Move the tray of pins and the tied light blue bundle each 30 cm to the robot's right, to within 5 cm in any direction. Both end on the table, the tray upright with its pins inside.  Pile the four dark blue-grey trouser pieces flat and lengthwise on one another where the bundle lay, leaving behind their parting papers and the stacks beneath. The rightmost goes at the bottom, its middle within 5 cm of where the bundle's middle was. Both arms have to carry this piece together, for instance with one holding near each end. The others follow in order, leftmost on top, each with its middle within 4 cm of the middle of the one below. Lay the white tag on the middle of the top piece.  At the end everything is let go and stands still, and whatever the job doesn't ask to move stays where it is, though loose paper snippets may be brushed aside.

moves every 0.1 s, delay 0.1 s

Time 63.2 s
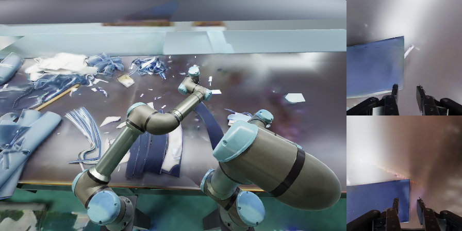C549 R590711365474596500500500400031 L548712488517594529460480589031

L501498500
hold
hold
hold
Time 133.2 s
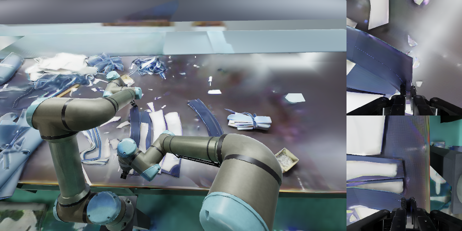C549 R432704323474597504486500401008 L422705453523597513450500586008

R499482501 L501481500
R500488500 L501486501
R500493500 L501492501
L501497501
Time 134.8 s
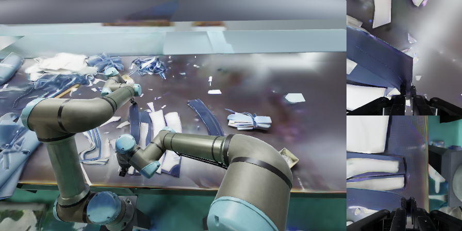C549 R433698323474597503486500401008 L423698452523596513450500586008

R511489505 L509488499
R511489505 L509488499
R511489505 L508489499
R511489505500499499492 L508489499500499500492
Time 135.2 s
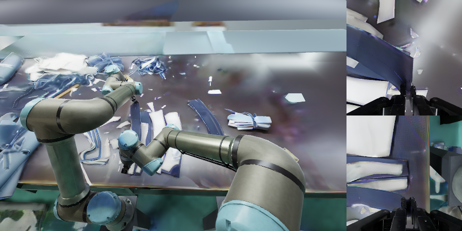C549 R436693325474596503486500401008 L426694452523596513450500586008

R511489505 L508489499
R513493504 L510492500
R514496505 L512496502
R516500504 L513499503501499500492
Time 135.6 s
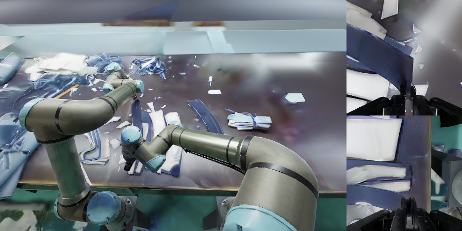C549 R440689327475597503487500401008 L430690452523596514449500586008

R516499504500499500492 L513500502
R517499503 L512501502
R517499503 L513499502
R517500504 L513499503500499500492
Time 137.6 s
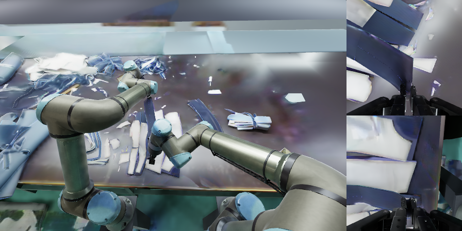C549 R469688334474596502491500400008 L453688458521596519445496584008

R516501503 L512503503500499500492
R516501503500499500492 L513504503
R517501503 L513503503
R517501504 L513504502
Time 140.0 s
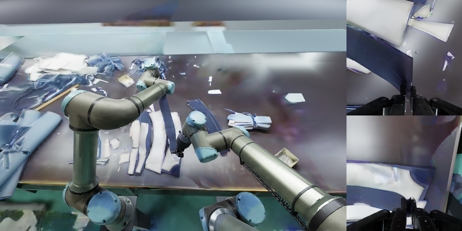C549 R504688343474597501496500400008 L481688466519595523441493580008

R516501503 L513504503
R516502503 L512503503
R516501503 L512504503500499500492
R516501503500499500492 L513504502
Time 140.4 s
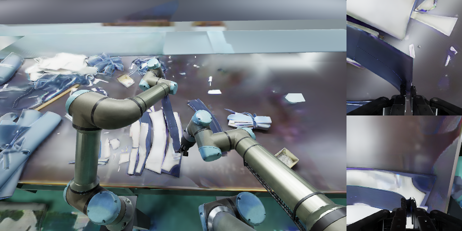C549 R509688344474597501497500400008 L486688467519595524440492580008

R517501504 L513504503501499501492
R516501503 L513504503
R516501503499499500492 L512504503
R516501503 L513504503
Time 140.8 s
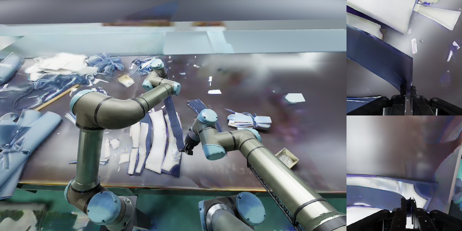C549 R515688346474597501498500400008 L490688468519595525440491579008

R516501503 L512504503
R516500504 L513504503500499500492
R516501503 L512504503
R516502503500499500492 L513504502
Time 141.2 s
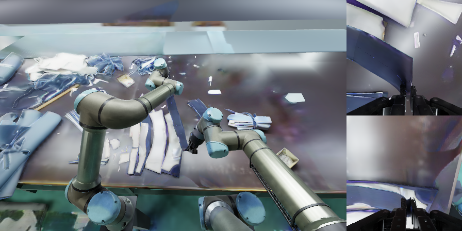C549 R521688347474597500499500400008 L495688469519595526439491579008

R516502503 L513504503500499501492
R516501503 L513504502
R516501503 L513504503
R516501503500499500492 L512504503
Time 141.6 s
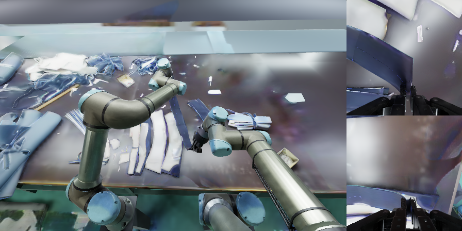C549 R527688349474597500500500400008 L500688471518595527438490578008

R516501503 L512505503500499500492
R516501503 L512505502
R516501503 L513504502
R516501504500499500492 L513504503500499500492
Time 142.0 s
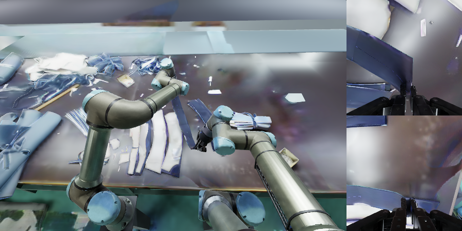C549 R532688350474597500501500400008 L504688472518595527437490577008

R516501503 L513504503
R516501504 L513505503
R516500504 L513504503500500501492
R516500504499499500492 L512505503
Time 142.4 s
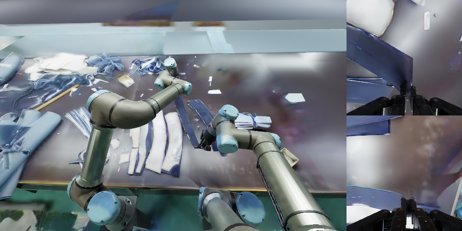C549 R538689351474596500502500400008 L509688473518594528437489577008

R516501503 L512504503500499501492
R517501504 L512504503
R517501504 L513504502
R517501504500499499492 L513504502500499500492
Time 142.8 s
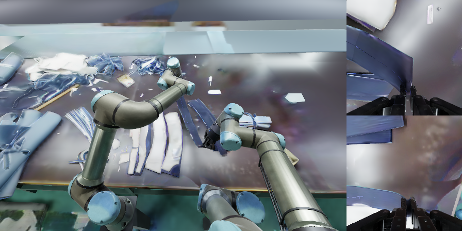C549 R544689353474596499502500400008 L514688474517594529436489576008

R516501503 L513505503
R516501503 L512505503
R516500504 L512504503500500501492
R517500504500499500492 L512504502
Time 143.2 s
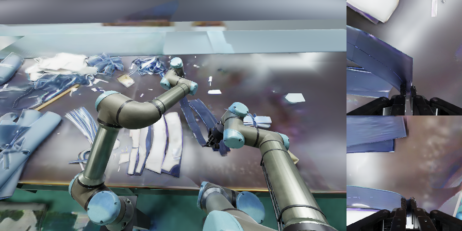C549 R550689354474597499503500400008 L519688475517594529435488575008

R516500504 L513504503501499501492
R516501503 L513505503
R516501504 L513505503
R517501504 L512504503
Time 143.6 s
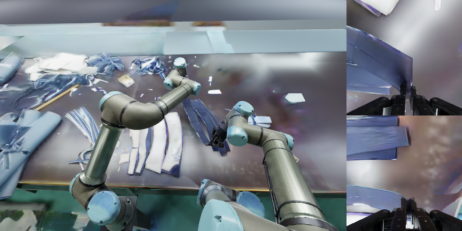C549 R555688356474597499504500400008 L523688477516594531435487575008

R517501504499499500492 L512505503
R517501503 L513505503500499501492
R516501503 L513505503
R516501504500499500492 L513504502
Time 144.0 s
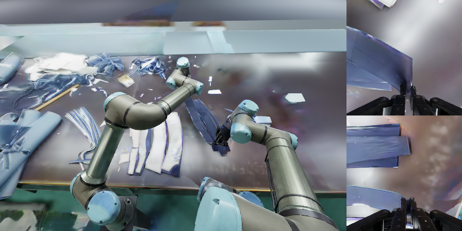C549 R561689357474597498505500400008 L528688478516594531435486574008

R516501504 L512504502500499500492
R517501504 L512505502
R516502503 L512506503
R516502503 L513507504
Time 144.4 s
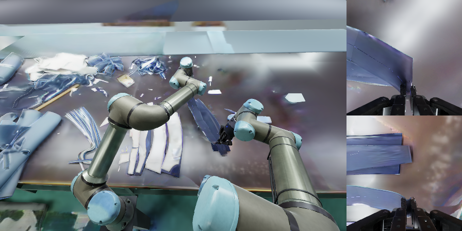C549 R567689359474597498506500400008 L533688479516593532434486573008

R516503503 L513507504500499501492
R517502504500499500492 L513507503
R517503504 L513506503
R517502504 L513507503
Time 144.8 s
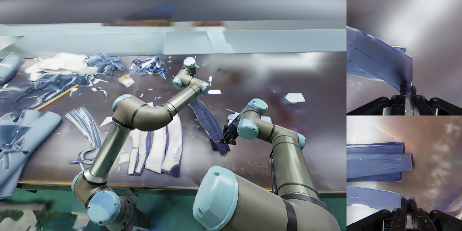C549 R573689360474597498507500400008 L538689480515593533433485573008

R514502503 L511506503500499501492
R513505502 L510510503
R512509501 L509513504501500501492
R513512501 L510516505
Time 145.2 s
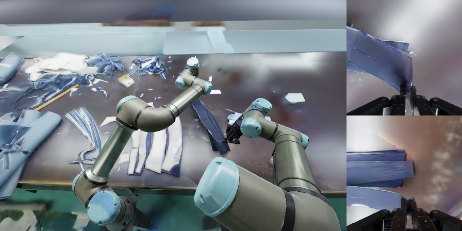C549 R578690361474597498507500400008 L542690482514593533433485572008

R512513501 L511516506
R512513501 L511516506501500501492
R512513501 L510517505
R513512500 L510516505
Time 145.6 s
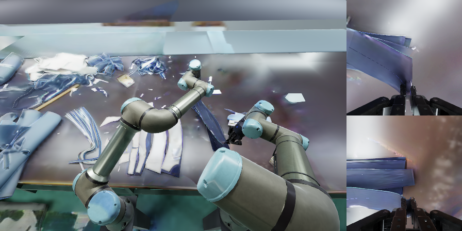C549 R582694362474597498507500400008 L546694484514593535433483572008

R512512500 L510515505
R508514499 L506517504
R503516498 L502519502500500500492
R501518497 L499521502
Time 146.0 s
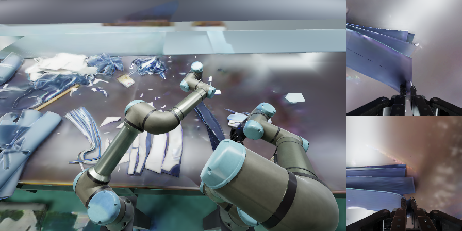C549 R586699362474597498507500400008 L549698486514592535433483572008

R501518497 L498521502
R501518497 L498520503
R501517497 L497521502
R501516497 L497520502
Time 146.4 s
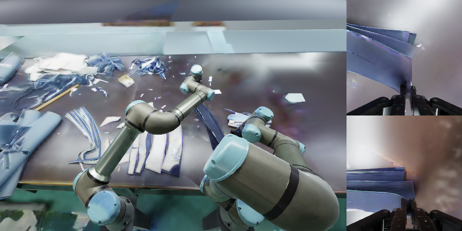C549 R586705361474597498507500400008 L549704486514592536433482572008

R501512498 L498517501
R500511498 L498516502500500501492
R500511498 L498515501
R500512497 L498515501
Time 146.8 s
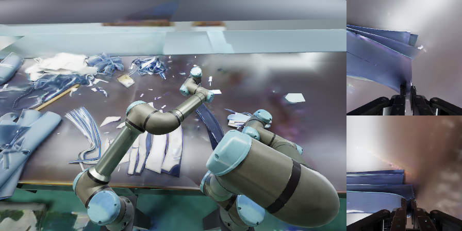C549 R586709361474597498507500400008 L549708487514592536433482572008

R501511497 L498514500
R501509498 L498514501
R500509498 L498513501
R500508498 L498513501
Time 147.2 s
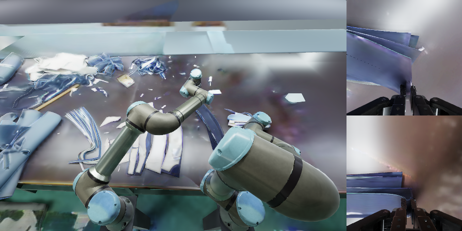C549 R586712360474597498507500400008 L549711487514592536433482572008

R500508498 L498511501
R501506499 L498511501
R500506499 L498510501
R500506498 L498509500
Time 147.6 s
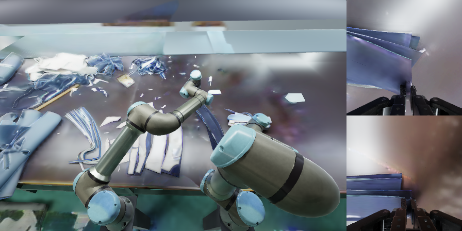C549 R586714360474597498507500400008 L548714488514592536433482572008

R500506498 L498508500
R500505498 L498509500
R500504499 L498509501
R500504499 L498509500
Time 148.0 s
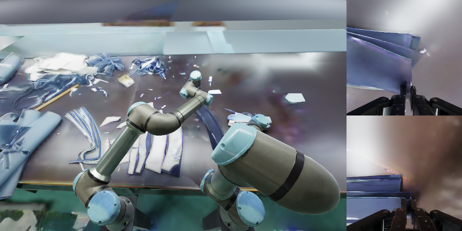C549 R586716360474597498507500400008 L548715488514592536433482572008

R500504499 L498508500
R500504499 L498507500
R500504499 L498507500
R500504499 L498508500
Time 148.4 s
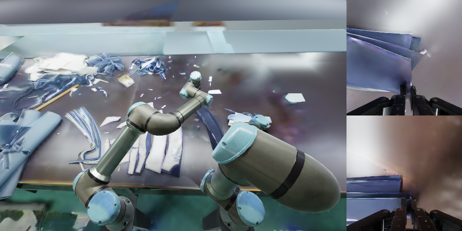C549 R586717360474597498507500400008 L548716488514592536433482572008

R500504498 L499509500
R500504498 L498509500
R500504499 L498508500
R500504499 L498507501
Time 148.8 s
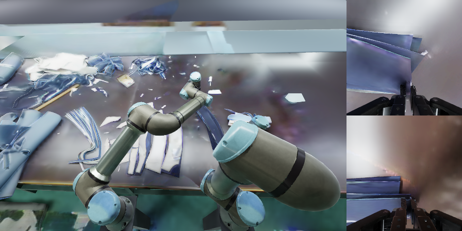C549 R586718360474597498507500400008 L548717488514592536433482572008

R500504499 L498508500
R500503499 L498507500
L498506500
L499505500
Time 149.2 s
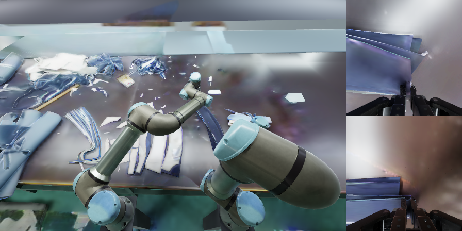C549 R586719360474597498507500400008 L548718488514592536433482572008

L499505500
L498505499
L498504499
L499503500
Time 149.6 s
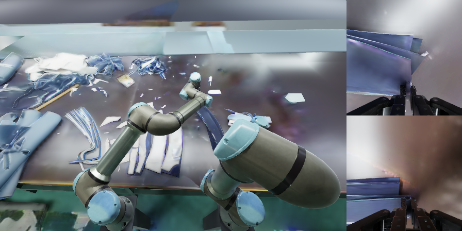C549 R587719359474597498507500400008 L548719488514592536433482572008

hold
hold
hold
hold
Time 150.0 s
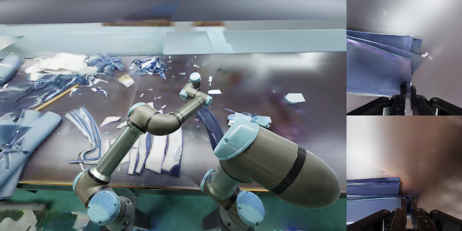C549 R587719359474597498507500400008 L548719488514592536433482572008

hold
R500500500500499500523 L500500500501500500523
R500500500500499500523 L500500500501500500523
R500500500500499500523 L500499500501500500523
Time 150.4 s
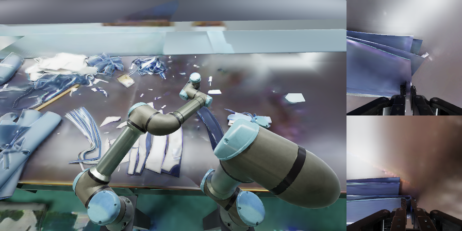C549 R587719359474597498507500400014 L548720488513592536433482572014

R500499500500500500510 L502494500500500500511
L501496500
L500498500
L500502500
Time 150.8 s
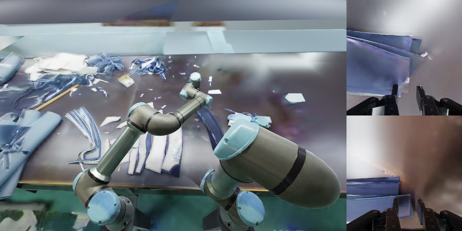C549 R586719359474596498508500400031 L548719488513592536433481572031

hold
hold
hold
hold
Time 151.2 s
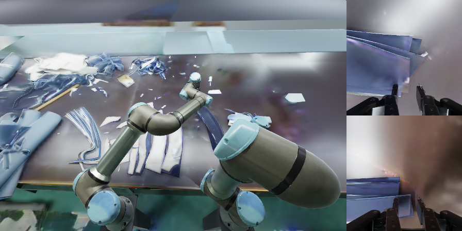C549 R586719359474597498508500400031 L548719488513592536433481572031

R500494500 L500495499500500500540
R500488500 L500489500500500500540
R500484500 L500484500500500500540
R500484500 L500480501501500500540
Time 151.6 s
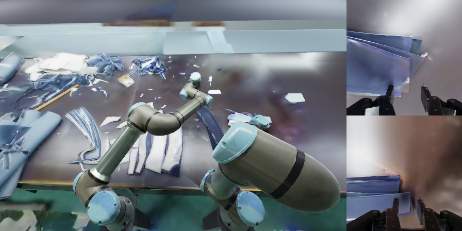C549 R586716359474597498508500400031 L548717488513592536433481572052

R500484500 L500479500501500500530
R500483500 L500479500501500500517
R500483500 L500480500
R500486500 L500482501
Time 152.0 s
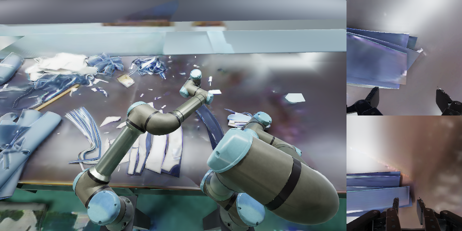C549 R586710359474597498508500400031 L548712488513592536433481572087

R500487498 L499482499
R499488495 L498482497
R500485493 L497481494
R500485493 L497482494
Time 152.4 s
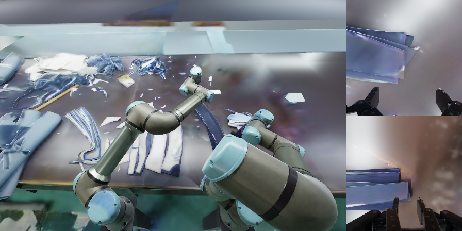C549 R586705358474596498508500400031 L547706487513592537433481572087

R500485493 L496482494
R499486493 L496481495
R499485493 L496482494
R500485494 L497482494
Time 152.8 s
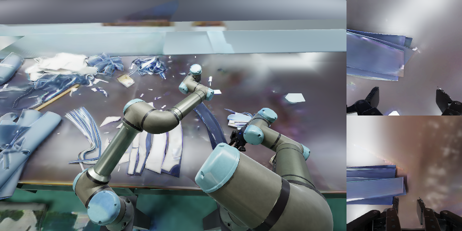C549 R586700356474597498508500400031 L546701485513592537433481572087

R500490496 L498487496
R501496498 L499492498
L500497500
L500497500
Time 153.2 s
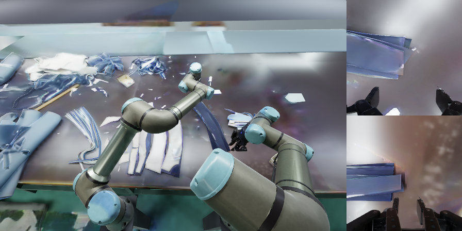C549 R586697354474597498508500400031 L545697484513592537433481572087

L500497500
L500497500
L500498500
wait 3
L496499501499499499500
L485500501498497499500
L467500502497493499500
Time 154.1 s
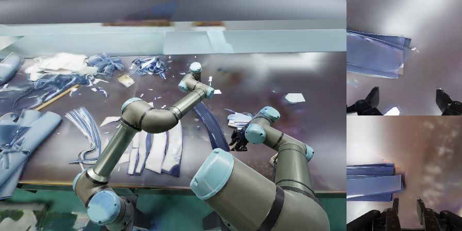C549 R586697354474597498508500400031 L545697484513592536433481572087

L448501502497489499500
L433501501496486499500
L418502497494483498500
L406502491493480498500
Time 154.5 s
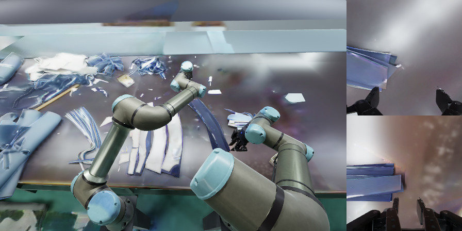C549 R586697354474597498508500400031 L526697484510594534423485562087

L396503483493478497500
L388505473493476498500
L382507463492474497500
L380509451492473497500
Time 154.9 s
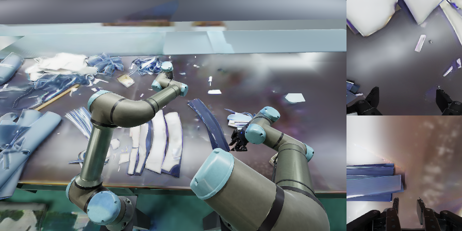C549 R586697354474597498508500400031 L488698476504596527408493539087

L381511440492472497500
L385513429492472497500
L390514420492471497500
L398516413493471497500
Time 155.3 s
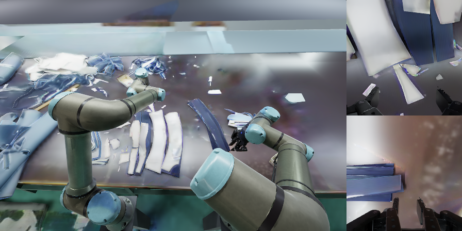C549 R586697354474597498508500400031 L445702453500598518400499505087

L408517408493472498500
L419519405493474498500
L431519406494476498500
L442519409494477497500
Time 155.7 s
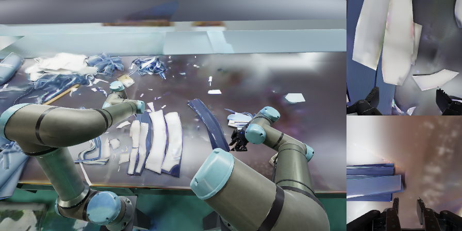C549 R586697354474597498508500400031 L413708420498600508404500471087

L454517417495479498500
L464516426495482498500
L473513439497486499500
L481510454498490499500
